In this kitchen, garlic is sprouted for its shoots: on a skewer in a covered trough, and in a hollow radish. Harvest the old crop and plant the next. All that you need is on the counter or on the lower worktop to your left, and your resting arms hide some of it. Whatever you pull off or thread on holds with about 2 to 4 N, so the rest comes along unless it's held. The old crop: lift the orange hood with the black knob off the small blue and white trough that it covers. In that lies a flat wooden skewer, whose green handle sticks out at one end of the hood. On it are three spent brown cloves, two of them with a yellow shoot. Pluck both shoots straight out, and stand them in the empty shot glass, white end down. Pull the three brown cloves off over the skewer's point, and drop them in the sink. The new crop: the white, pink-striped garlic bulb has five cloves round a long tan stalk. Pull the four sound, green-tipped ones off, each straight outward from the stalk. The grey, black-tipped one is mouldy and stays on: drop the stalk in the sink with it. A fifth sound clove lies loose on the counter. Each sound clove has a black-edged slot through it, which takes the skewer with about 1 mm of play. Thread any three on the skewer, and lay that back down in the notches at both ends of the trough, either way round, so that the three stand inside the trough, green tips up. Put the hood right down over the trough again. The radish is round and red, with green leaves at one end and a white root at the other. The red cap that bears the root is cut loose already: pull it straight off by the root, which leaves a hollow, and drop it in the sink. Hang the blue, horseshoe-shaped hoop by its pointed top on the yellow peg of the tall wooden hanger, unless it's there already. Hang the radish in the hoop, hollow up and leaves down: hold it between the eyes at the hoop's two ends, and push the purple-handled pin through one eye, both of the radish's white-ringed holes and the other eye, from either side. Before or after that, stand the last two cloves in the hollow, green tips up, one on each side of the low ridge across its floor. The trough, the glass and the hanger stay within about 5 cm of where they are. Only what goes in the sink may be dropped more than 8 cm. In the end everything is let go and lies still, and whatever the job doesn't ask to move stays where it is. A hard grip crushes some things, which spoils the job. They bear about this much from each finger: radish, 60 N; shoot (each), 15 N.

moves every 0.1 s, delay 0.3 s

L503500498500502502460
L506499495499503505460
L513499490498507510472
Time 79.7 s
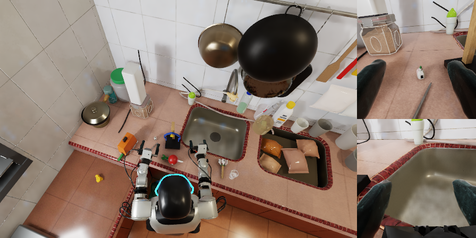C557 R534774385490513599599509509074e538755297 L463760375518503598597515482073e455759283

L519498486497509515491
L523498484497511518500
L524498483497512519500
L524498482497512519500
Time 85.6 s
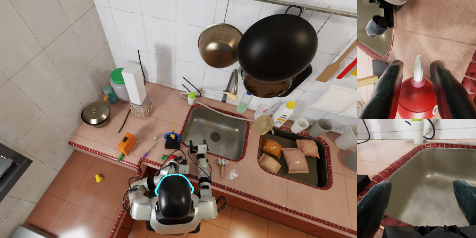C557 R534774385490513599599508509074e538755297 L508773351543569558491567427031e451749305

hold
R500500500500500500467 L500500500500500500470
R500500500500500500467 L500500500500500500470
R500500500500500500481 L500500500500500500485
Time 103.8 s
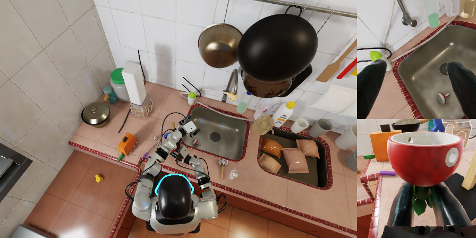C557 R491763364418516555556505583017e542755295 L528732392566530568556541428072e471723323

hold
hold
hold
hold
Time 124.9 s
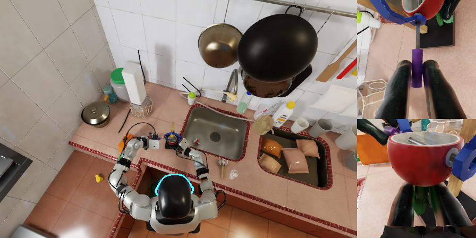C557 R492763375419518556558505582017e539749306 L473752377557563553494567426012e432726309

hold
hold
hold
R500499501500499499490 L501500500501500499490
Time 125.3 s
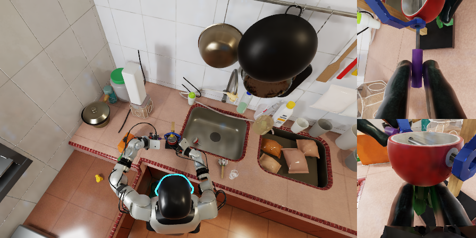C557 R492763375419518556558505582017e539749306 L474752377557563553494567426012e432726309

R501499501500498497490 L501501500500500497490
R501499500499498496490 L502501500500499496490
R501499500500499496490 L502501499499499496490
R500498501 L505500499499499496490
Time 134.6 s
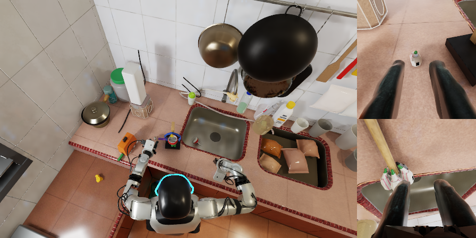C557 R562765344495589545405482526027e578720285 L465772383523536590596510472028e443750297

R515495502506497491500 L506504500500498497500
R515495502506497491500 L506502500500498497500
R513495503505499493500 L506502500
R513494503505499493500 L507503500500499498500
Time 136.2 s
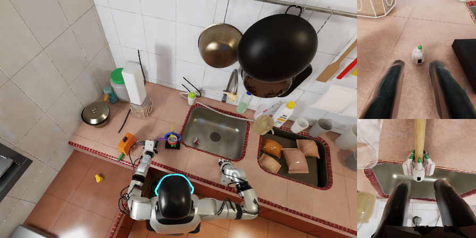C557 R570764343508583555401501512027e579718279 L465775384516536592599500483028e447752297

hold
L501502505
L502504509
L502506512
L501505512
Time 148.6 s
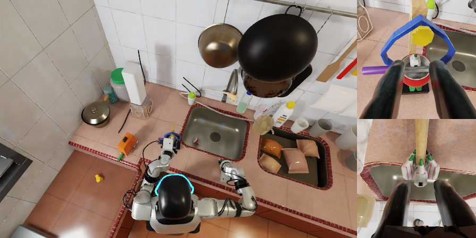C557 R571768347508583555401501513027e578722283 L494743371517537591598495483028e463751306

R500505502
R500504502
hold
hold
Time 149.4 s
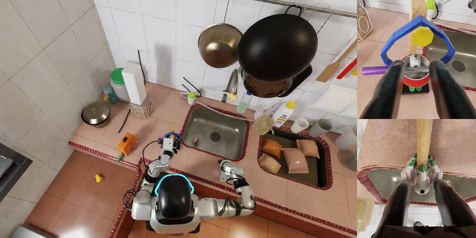C557 R571771348508583555401501513027e578724284 L494742371518537591598495483028e463751306

R499501499499500500482 L500500500500500500505
R500500499499500500482 L500501500500500500505
R500501499499500500491
R499500500500500501493
R499500499500500501493
R499500500500500500493
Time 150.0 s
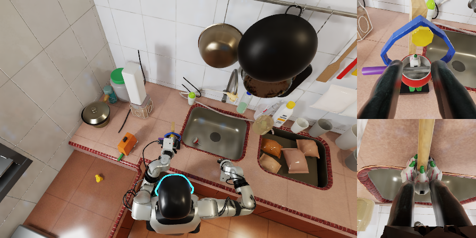C557 R571771349509583555401501513017e577724284 L494742371518537591598495483032e463751306

R499496500
R499492499
R498484500500500501490 L500501499
R498477501500501502490 L500501498500502501500
R494479501498503505490 L501501494501507505500
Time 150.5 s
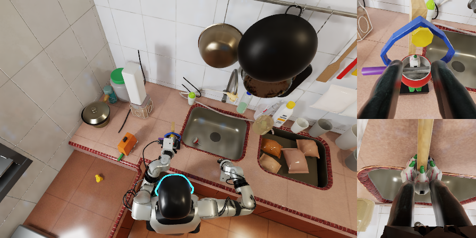C557 R571771348508584554401501513017e578723284 L495742371518537591598495483032e463751306

R489484501497505508490 L502501491502512508500
R485491499494507510490 L505501488503517510500
R484496497492508511490 L506501486503519511500
R483498496491508512490 L506501485503520511500
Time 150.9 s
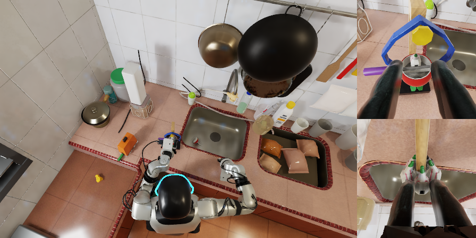C557 R569765348506585552401498515017e578720285 L494742370520536591598499479032e461751306

R482499495491509513490 L507500485503520511500
R481500495491509513490 L506499486503519511500
R481499496492509514490 L506498486503519511500
R481499497492509513490 L505499486504519511500
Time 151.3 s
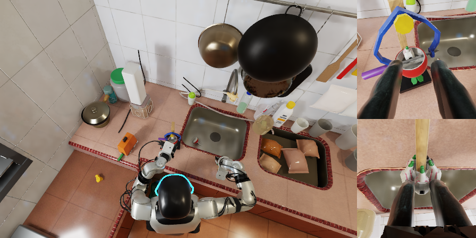C557 R564764346499590543404488524017e577720289 L495743365535538586590513458032e452748306

R481498497492509513490 L505499486504519511500e473478503
R480498497492509513490 L504497488504518511500
R481498497492509513490 L504497489504518511500
R480498497492509513490 L504498488504518510500
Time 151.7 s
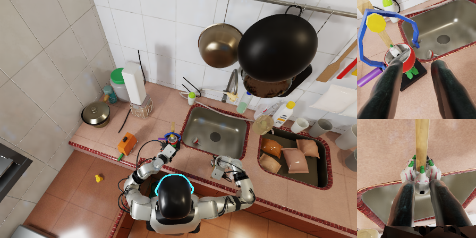C557 R557764345490594533409478535017e577720291 L497744360549542576574527438032e443743307

R480498497492508513490 L502497490505518510500
R480498497492508513490 L502496490506518510500
R480497498492508513490 L502496490506517511500
R480497498492509512490 L502496490506517511500
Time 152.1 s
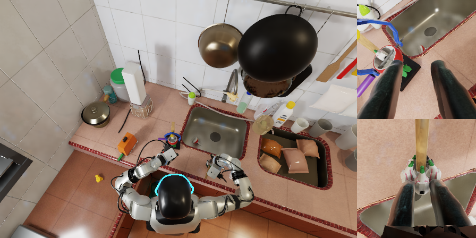C557 R551764343479595524417470546017e576721293 L499745354560548564552538423032e435734308

R480498498492509512490e499497504 L502496491506517511500
R479498498493508512490e500496503 L501497492506517511500
R479499497492508512490 L501497492506517511500
R479500497492508512490 L500497492505517511500
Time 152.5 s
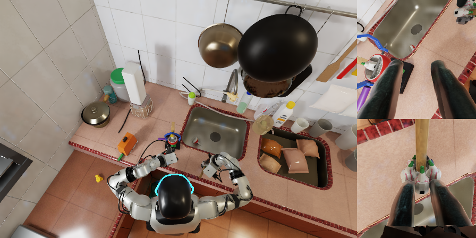C557 R544764341468593516426464558017e575723294 L500745349567555551526547415032e431727308

R479500498493508512490 L500497493505517511500
R479500499493508512490 L500497493506517510500
R479501498493508512490 L500498493506517510500
R480501498493508512490 L500498493506516511500
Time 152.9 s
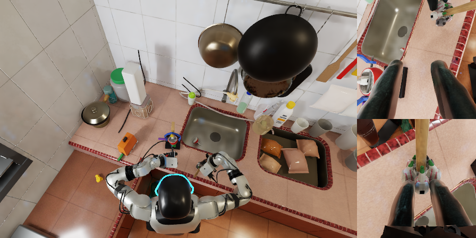C557 R538764340459590511436462567017e575723295 L502746344569562538501551414032e430721309

R480502498493508512490 L501497494506516511500
R480503499492508512490 L501498494506516511500
R480503499492508512490 L501498493506517511500
R481504499493508512490 L501498493506517511500
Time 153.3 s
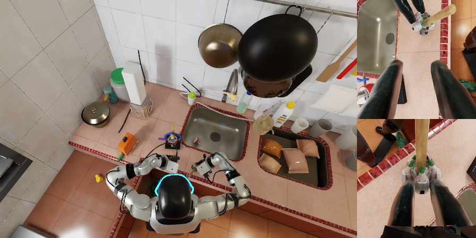C557 R531765338447584507449461577017e574726295 L503747337566572522470552420032e431717310

R481505499493508512490 L502498493506517510500
R481504499493507511490 L502498493506516510500
R484503500494507510490 L502497495505514509500
R488503500495506507490 L502497499505510506500
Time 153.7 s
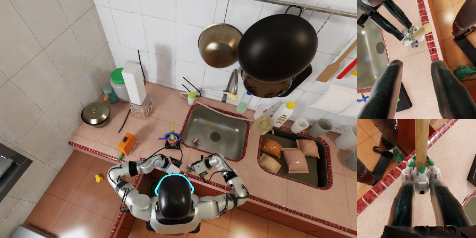C557 R525767337437578504460463584017e573729295 L503748333560579511447549431032e433714313

R490502500496505506490 L501496501504508504500
R490501501496504506490 L502496501504507504500
R490501500497503506490 L503495501504506504500
R490502500497503506490 L503496501504506503500
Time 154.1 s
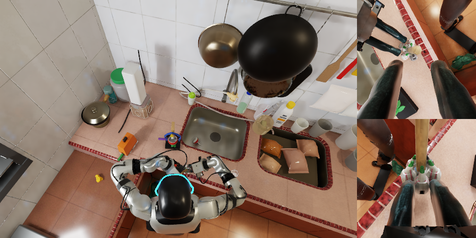C557 R519769337429570504472467590017e571733295 L504749328550586502427543447032e437711316

R491502500497503505490 L502495502504505503500
R491501500497503505490 L502495503503505502500
R494500500498502503490 L502494505503502501500
R496499500 L503494507
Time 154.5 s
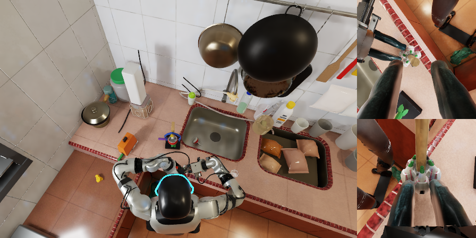C557 R517770336425566504477469592017e570735294 L504749325544590498419539456032e439710317

R498498500 L503494507503498498500
R497498500 L503494507502498498500
R497498500 L502494508502498498500
R498498500 L502494506502498498500
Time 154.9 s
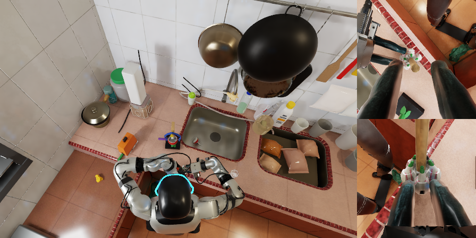C557 R515771336424565504480470593017e570736294 L504749324541591497416537460032e440709318

R498498500 L502495504
L501497502
L501499501
hold
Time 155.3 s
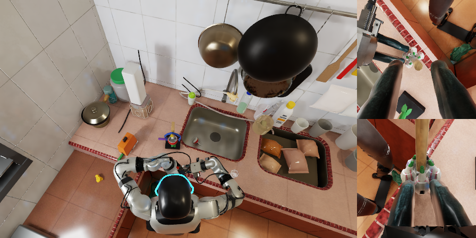C557 R515771336423564504480470593017e570736294 L504749325542591498417538459032e440709318

hold
hold
hold
L501503501
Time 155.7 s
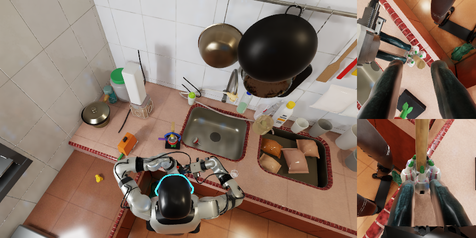C557 R515770336423564504480471593017e570736294 L505748326543590500418539459032e440709318

L502507503500500499500
L503513504500500498500
L503518504
L503520505500499498500
L503519504
L502514503
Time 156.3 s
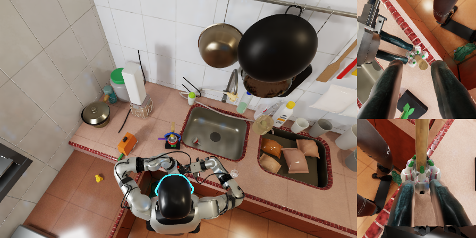C557 R515770336423564504480470593017e570736294 L506750327545589501419541459032e440711318

L502512502499500499500
L501512501
L501512500
L502511500500500499500
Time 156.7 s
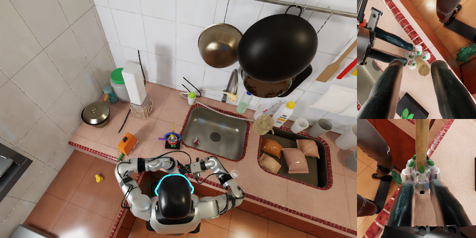C557 R515770336423564504480470593017e570736294 L507755329547588502420543459032e441714319

L502511500
L501508500
L501507499
L500507499
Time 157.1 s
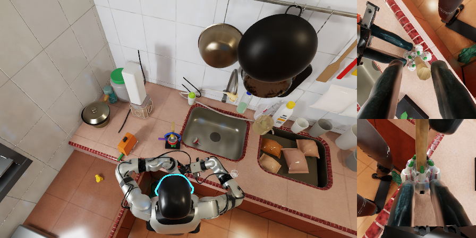C557 R515770336423564504480470593017e570736294 L507758330548588503421545458032e441716319

L500507498
L500505498
L500503497
L500503497
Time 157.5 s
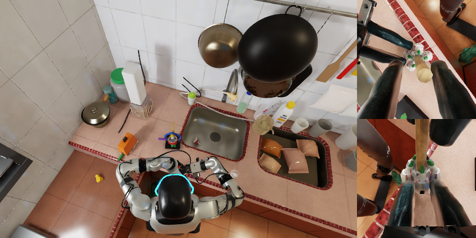C557 R515770336423564504480470593017e570736294 L508760331548587504421545458032e441717319

L500503497
L500503497
L499502497
L499501498
hold
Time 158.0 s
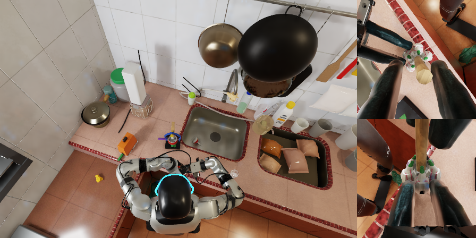C557 R515770336423564504480470593017e570736294 L508760331548588503421545458032e441717319

hold
L500501499499500500468
L500500499500500500468
L500500500500500500483
L500500500500500500489
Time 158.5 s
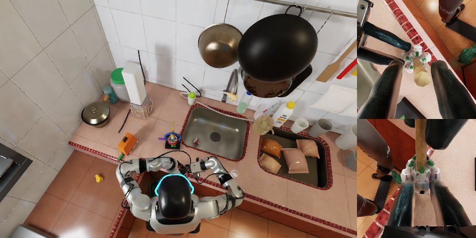C557 R515770336423564504480470593017e570736294 L508761331548588503421545458032e441717319

L500500500500500500489
L500500500500500500489
R504499501
R507497501
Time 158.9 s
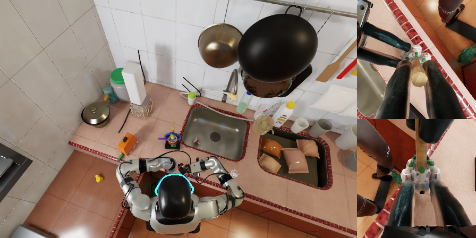C557 R515770336423564504480470593017e570736294 L508761331548588502421545458012e441717319

R510496501
R511496502
R510496502
R510496501
R508497501
R507498501
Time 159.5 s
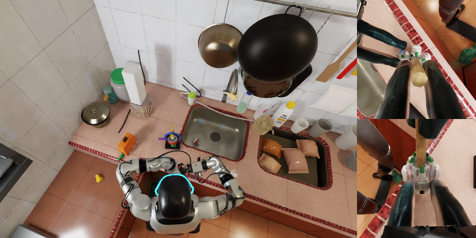C557 R517769336423564503480471593017e570735294 L508761331548587502421545458012e441717319

R508499500
R507499500
R505500500
R503501500
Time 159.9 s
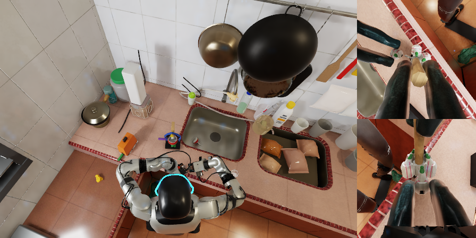C557 R519768337423563504480470593017e571734294 L507761331548588502421544458012e441717319

R503501500
R503501500
R503501500
R503501500
R502501500
hold
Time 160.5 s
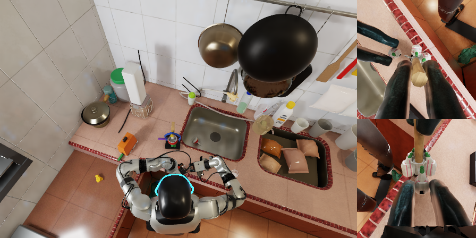C557 R520768337423564504480470593017e571734294 L508761331548588502421544458012e441717319

hold
hold
R499497503500503501490 L497498499
R498493506500506503490 L494496497499499500490
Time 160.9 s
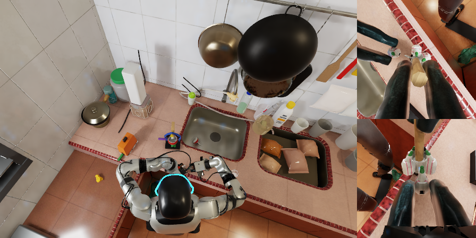C557 R520768337423564504480470593017e571734294 L508761331548588502421544458012e441717318

R495485514500511505490 L488492493497498501490
R492479520499516507490 L484489490496497501490
R489474523499519508490 L483486489496497501490
R486471524499521509490 L486485488496498500490
R483470523498521509490 L491486489496498499490
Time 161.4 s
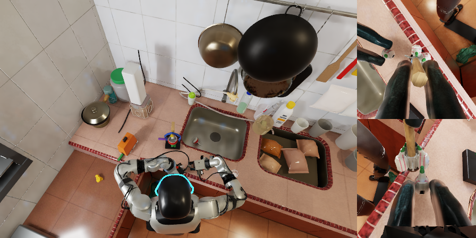C557 R519765340421561511490470595017e571733293 L504759330547588502422543455012e439716317

R480471521497521509490 L494487492496498498490
R477474521497521509490 L498490494497499496490
R476476520496521508490 L500493495498500495490
R476480522495521508490 L501498495498501493490
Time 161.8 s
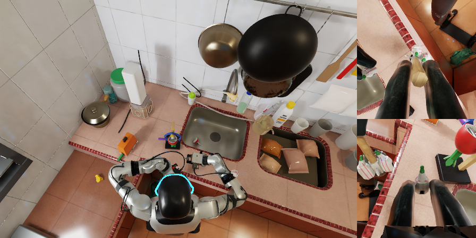C557 R514756348420553529517473595017e571733295 L499755327547588501424541451012e434713313

R477484523494520507490 L500502496499501492490
R479490525494520507490 L499508497499502491490
R483494525494519505490 L498510499500502491490
R489497520495514503490 L499508500501502493490
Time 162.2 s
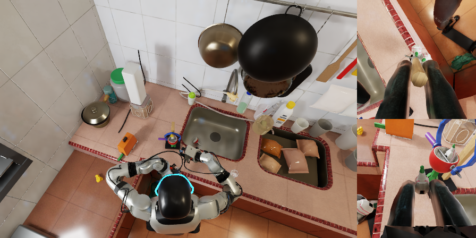C557 R505747356424546547543481588017e566735301 L499753325553585499427545449012e431713311

R493499517496512502490 L498509500501502495490
R494499516497510502490 L497509498501502495490
R492498514498508502490 L496510498500501496490
R494498513499507501490 L497508498500501497490
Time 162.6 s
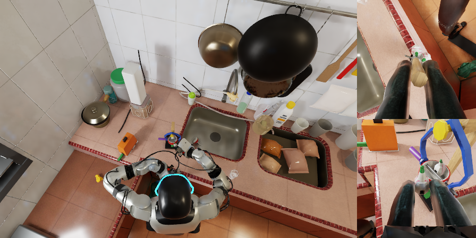C557 R498744363432545558561491579017e557738309 L498756325561579498431552450012e428717307

R494498510500506501490 L498507498500502497490
R495498507500504500490 L498506499
R495497507500503500490 L498506499499501498490
R494497508500503501490 L498507498
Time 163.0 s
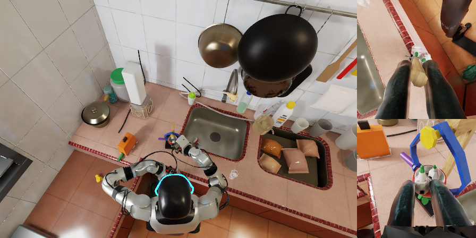C557 R496744368436545563569496573017e552740311 L498758324565576498433557452012e427718305

R495497506 L498506497
R496497505501502500490 L498505498499500499490
R495496505501502500490 L498505498
R495496504 L498504498
